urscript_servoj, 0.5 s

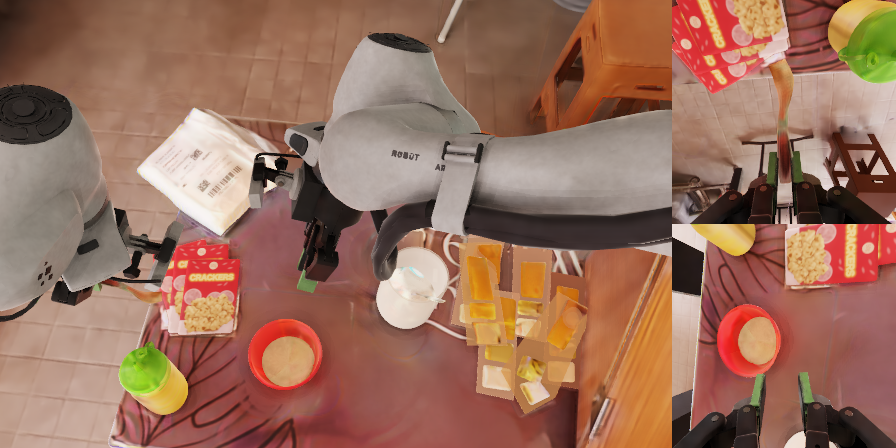R joints -25 48 63 -107 -18 118 -53, 455 91 125, -41 26 -88, 91 18 -37, 28. L joints -5 -15 14 -154 23 140 84, 394 361 166, 0 21 -98, -100 2 0, 10. Camera 129 7 849, 49 7 -87, 13 -99 0
servoj([-0.4446, 0.8459, 1.1040, -1.8696, -0.3127, 2.0599, -0.9167]) # right
rq_move(172) # right
servoj([-0.0795, -0.2584, 0.2365, -2.6925, 0.4086, 2.4348, 1.4647]) # left
rq_move(227) # left

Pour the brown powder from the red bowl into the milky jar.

servoj([-0.4845, 0.9386, 1.1260, -1.9724, -0.3428, 2.2096, -1.1072]) # right
servoj([-0.0807, -0.2577, 0.3854, -2.6336, 0.2464, 2.4039, 1.7657]) # left
rq_move(255) # left
